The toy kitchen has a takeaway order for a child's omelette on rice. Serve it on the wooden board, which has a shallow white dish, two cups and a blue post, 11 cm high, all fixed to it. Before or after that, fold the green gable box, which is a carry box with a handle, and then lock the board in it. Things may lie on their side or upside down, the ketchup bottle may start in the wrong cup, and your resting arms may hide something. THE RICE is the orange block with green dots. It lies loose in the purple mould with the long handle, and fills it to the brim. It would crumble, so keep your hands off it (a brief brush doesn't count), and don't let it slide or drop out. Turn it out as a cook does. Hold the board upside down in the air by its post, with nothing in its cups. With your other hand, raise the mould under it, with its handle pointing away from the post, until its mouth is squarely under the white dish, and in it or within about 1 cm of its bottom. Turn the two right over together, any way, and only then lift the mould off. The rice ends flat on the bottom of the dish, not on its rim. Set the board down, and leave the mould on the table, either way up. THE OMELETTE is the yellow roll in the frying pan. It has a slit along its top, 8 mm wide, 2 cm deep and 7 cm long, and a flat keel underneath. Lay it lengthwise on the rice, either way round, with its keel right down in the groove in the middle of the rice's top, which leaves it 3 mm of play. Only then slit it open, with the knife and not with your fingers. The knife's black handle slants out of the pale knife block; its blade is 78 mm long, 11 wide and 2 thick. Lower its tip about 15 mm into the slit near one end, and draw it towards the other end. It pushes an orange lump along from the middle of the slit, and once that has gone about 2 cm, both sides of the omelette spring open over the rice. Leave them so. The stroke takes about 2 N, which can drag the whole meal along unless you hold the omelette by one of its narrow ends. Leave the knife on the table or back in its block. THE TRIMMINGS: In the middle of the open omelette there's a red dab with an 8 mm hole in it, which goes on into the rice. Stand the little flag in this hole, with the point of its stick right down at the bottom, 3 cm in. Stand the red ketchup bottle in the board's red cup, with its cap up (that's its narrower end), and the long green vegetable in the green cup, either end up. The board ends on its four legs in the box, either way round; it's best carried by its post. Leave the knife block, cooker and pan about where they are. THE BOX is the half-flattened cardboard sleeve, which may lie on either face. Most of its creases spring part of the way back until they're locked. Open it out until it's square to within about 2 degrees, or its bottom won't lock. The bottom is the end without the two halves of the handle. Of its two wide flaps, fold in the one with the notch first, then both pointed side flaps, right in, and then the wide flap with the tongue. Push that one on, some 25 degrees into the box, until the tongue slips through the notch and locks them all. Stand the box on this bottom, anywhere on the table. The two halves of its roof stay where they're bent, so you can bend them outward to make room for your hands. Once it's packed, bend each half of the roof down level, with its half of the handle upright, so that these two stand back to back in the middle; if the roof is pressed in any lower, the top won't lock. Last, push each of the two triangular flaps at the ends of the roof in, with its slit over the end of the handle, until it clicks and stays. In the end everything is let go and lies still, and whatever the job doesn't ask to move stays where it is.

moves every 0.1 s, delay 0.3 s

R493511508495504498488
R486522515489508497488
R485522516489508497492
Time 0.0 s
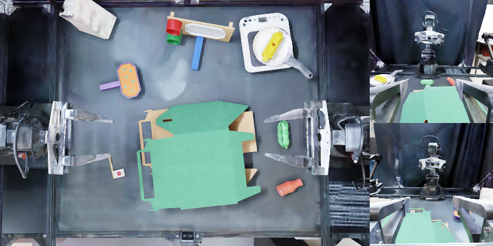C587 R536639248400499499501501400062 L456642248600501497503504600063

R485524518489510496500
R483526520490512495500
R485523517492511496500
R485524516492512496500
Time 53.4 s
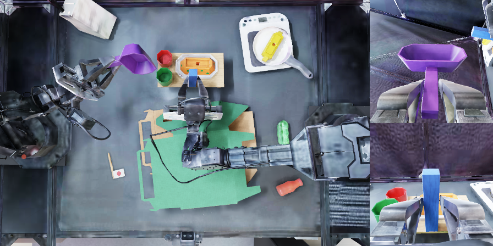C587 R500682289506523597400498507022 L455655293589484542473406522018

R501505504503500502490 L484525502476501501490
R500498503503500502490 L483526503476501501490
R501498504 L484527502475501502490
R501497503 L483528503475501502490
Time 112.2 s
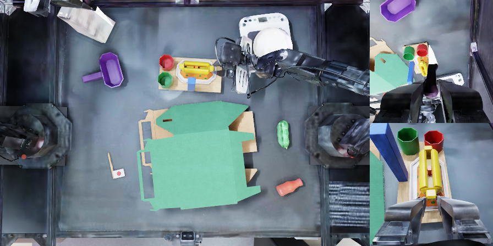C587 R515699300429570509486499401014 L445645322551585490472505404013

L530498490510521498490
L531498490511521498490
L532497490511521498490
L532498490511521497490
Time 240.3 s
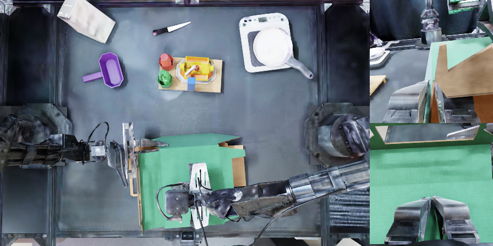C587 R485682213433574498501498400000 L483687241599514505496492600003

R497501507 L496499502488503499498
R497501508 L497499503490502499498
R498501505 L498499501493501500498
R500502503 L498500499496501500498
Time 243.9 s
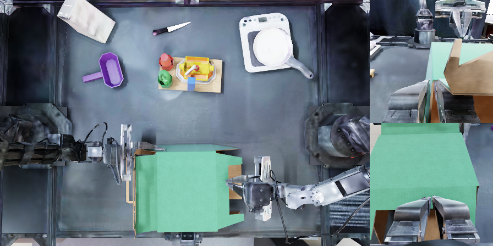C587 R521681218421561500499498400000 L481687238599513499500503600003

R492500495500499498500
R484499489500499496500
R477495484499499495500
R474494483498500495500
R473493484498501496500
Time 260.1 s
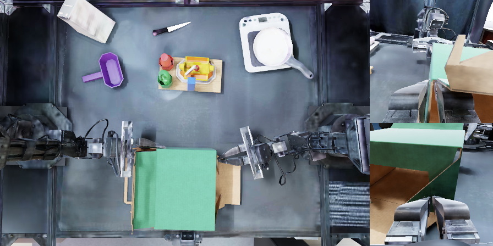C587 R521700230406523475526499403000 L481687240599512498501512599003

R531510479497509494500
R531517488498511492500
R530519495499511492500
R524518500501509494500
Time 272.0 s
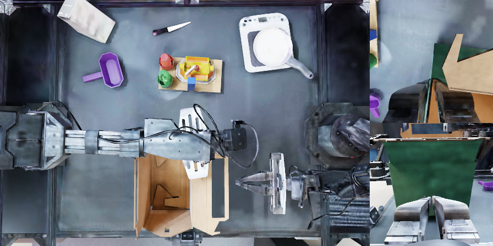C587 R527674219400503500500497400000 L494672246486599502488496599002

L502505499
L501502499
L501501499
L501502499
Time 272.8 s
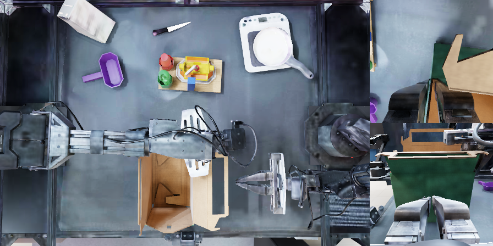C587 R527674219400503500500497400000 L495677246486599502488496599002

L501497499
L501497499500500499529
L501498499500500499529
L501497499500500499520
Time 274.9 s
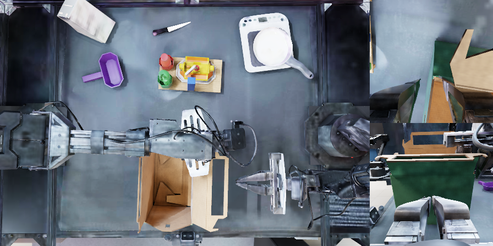C587 R527674219400503500500497400000 L495678246487599502488496599029

hold
L502480499
L505459499
L503447494500501496500
L500450488501501493500
L491465478501503490500
L483472471501504487500
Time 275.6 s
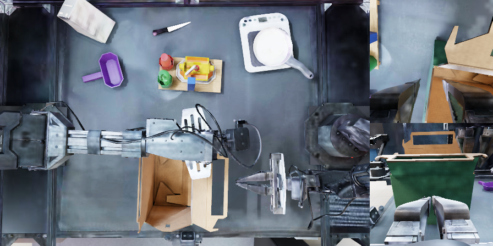C587 R527674219400503500500497400000 L496665246489599502488496599029

L478481467500505487500
L476490467500506487471
L476495467499506487471
L478498470499506488484
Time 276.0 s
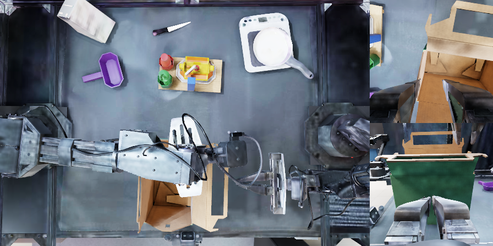C587 R527674219400503500500497400000 L493655239502600503490497599029

L478500470499507488500
L477502469498507487500
L481503472498506488500
L480503484499504491500
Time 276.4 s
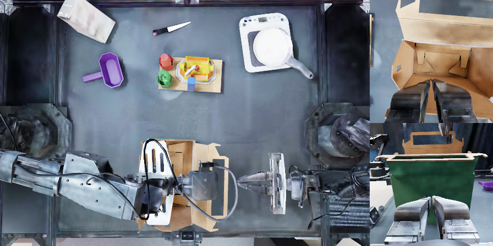C587 R527674219400503500500497400000 L483650226521598501497500600000

L479504495500502494500
L480506500500501490500
L482508501500500485500
L485510498500501482500
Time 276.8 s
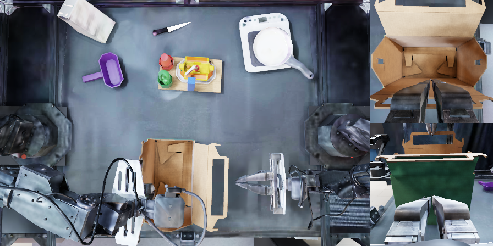C587 R527674219400503500500497400000 L476648219534594497503502600000

L487511497501501482500
L490514498501501482500
L490515498502502482500
L492517498502502482500
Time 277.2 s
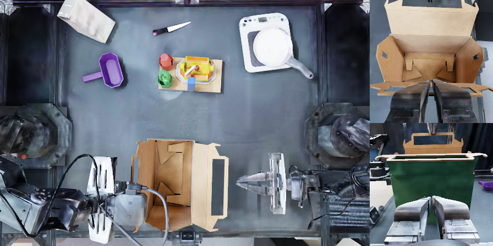C587 R527674219400503500500497400000 L469647220555584496502504600000

L492518498502502482500
L494519497503502483500
L494521497504502484500
L496521497504502485500
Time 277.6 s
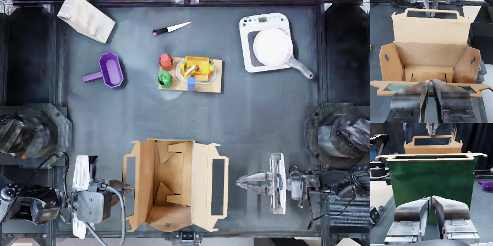C587 R527674219400503500500497400000 L464648220574567495502506600000

L497520497505502486500
L499518497506502493500
L501515497507503498500
L501504498506502501500
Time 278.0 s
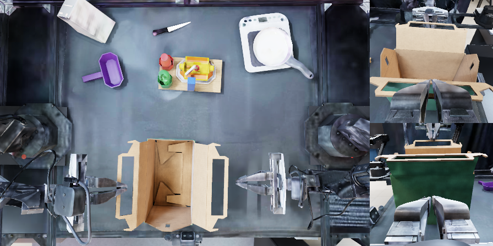C587 R527674219400503500500497400000 L462651220587549495502508600000

L499494498504501502500
L498487498504500503500
L498482496503501502500
L501491496503501502500
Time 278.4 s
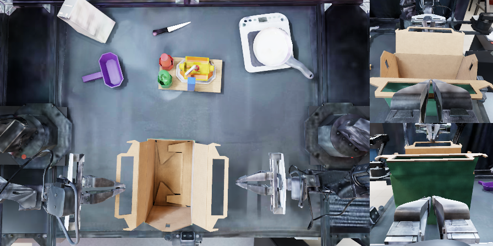C587 R527674219400503500500497400000 L461650221589546494504505600000

L503500495503501502500
L504507495504500503500
L504508496504500502500
L505509495504501502500
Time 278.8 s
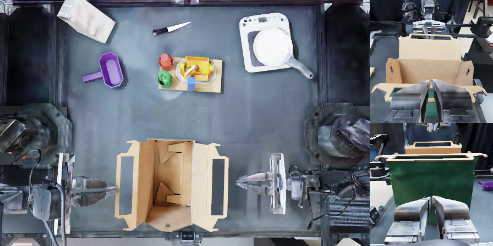C587 R527674219400503500500497400000 L459644221589546494504505600000

L505509495504501502500
L504507496503501502500
L503503498
L502501498
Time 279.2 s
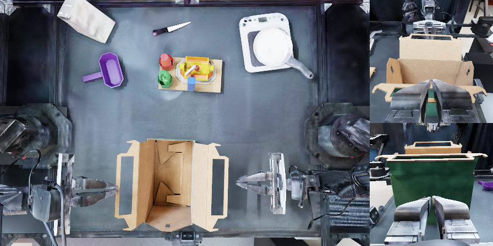C587 R527674219400503500500497400000 L459644220588547495504504600000

hold
hold
hold
hold
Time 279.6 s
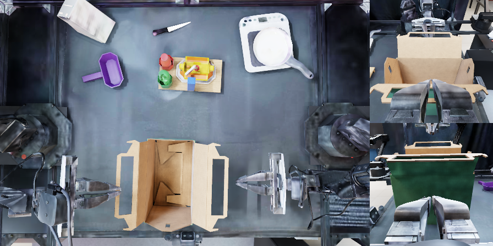C587 R527674219400503500500497400000 L460645220588548495505502600000

hold
L505498505501503501500
L512494511503506502500
L516493517503506502540
L516493518501506502540
L514495514500506502537
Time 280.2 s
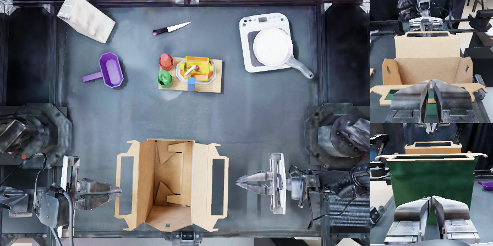C587 R527674219400503500500497400000 L461645220587549493509499600000

L513495513500505502517
L512496512500505502506
L512496512500505502500
L512496513499505502500
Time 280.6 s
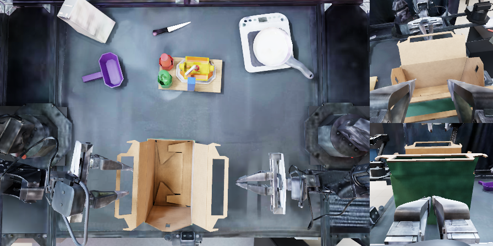C587 R527674219400503499500497400000 L467643226584552488519493598047

L512496513499505502500
L513498514500506503500
L513499515500507504500
L515498518501508505500
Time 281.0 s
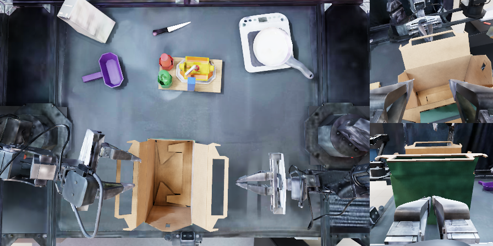C587 R527674219400503499500497400000 L471643231582555483528489596047

L517498520501510505500
L520501523502512506500
L521501525503514506500
L521503526504516507500
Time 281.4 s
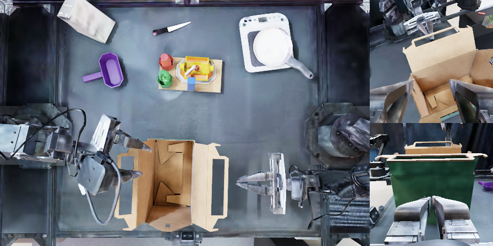C587 R527674219400503499500497400000 L475643236577560477538486591047

L521504526504517507500
L520506526505518507500
L520506526505518507500
L519508526505519507500
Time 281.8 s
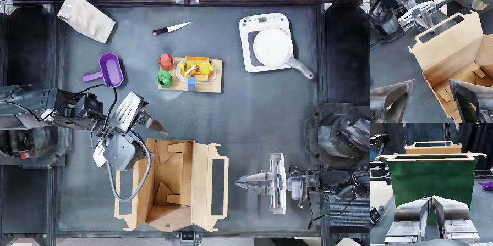C587 R527674219400503499500497400000 L484646247564570468559483579047

L518509526505519507500
L517509529506518507500
L516510529506518507500
L515510531507519506500
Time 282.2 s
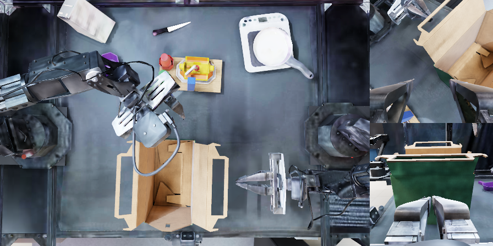C587 R527674219400503499500497400000 L490650256550577461575483563047

L513510531507519506500
L511510532507519506500
L509511533506519506500
L507513533506518506500
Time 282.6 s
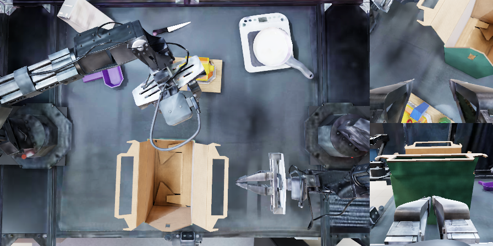C587 R527674219400503499500497400000 L496656267532585459590486542047

L504513534507518506500
L501505522504512503500
L498506520504512503500
L498506521505512503500
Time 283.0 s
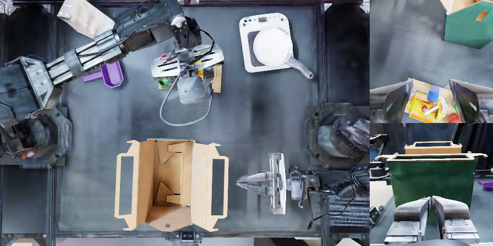C587 R527674219400503499500497400000 L501665281513592462599493516047

L497507521504512503500
L496507512502507502500
L496506504501504500500
L497504498
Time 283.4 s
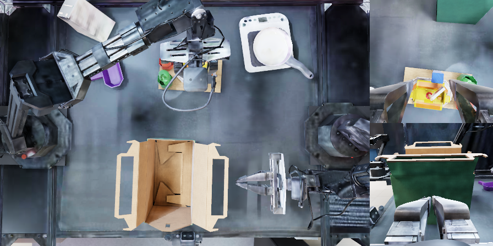C587 R527674219400503499500497400000 L502670288503594466600497502047

L497503496
L497499494499502499500
L496494495
L496493495
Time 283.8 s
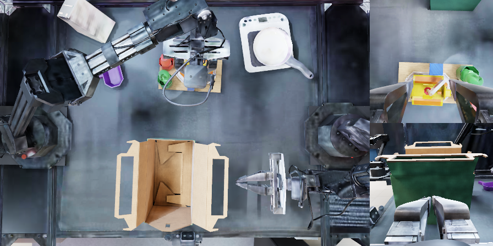C587 R527674219400503499500497400000 L501678291499595468600501497047

L497494495500502498500
L497492495500502498500
L497489494
L498487493
